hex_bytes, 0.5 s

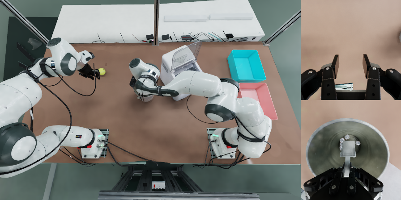R -21 922 398, 20 98 -5, 30 -1 95, 19. L -416 793 442, 12 99 0, 99 -12 0, 45. Camera 1066, -1 95 32, 100 1 0

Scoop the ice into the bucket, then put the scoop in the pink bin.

7FE7FE7E5800800800FEB8008008008008008007FB
